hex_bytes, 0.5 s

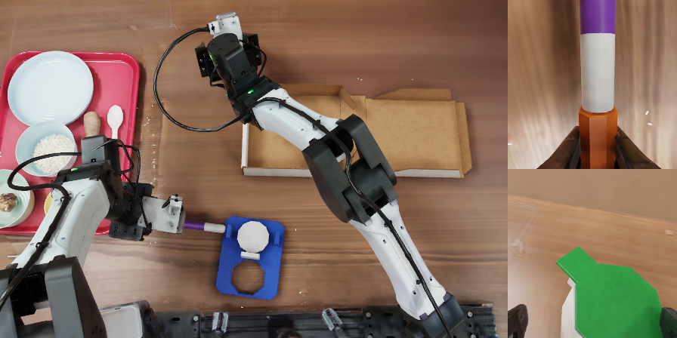R -71 845 540, -23 47 85, 97 0 26, 82. L -206 865 157, 23 97 -2, -13 1 -99, 18. Camera 905, -1 96 29, 100 1 0

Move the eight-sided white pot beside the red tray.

7D780983980080080020C8A4800825800800800FFF
